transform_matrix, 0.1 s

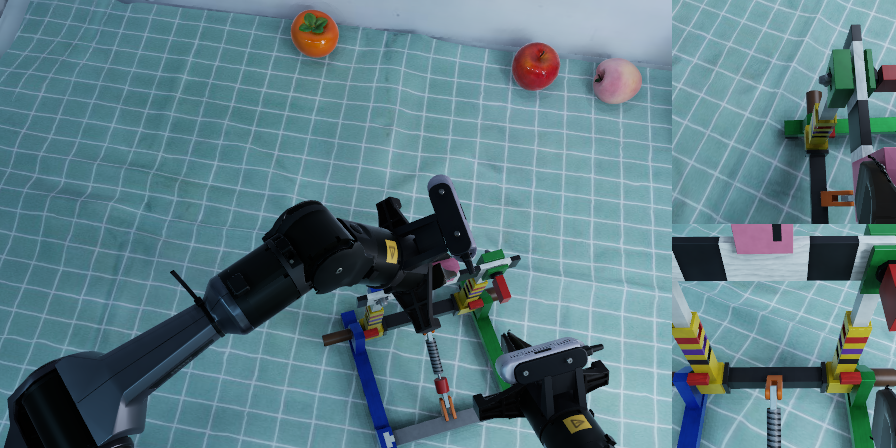R 235 -163 226, 76 33 -56, 41 -91 1, 1. L 296 -69 279, 31 -57 -76, -91 -41 -7, 13. Camera -5 3 1022, 41 6 -91, 15 -99 0
right matrix: 0.506 0.406 0.761 0.235 0.233 -0.914 0.333 -0.163 0.830 0.009 -0.557 0.226; gripper: 0.001
left matrix: 0.271 -0.911 0.311 0.296 -0.715 -0.407 -0.569 -0.069 0.645 -0.069 -0.761 0.279; gripper: 0.013

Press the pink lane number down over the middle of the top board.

right matrix: 0.506 0.407 0.761 0.235 0.233 -0.913 0.334 -0.163 0.831 0.008 -0.557 0.226
left matrix: 0.286 -0.909 0.302 0.295 -0.720 -0.412 -0.559 -0.069 0.633 -0.057 -0.772 0.274; gripper: 0.000
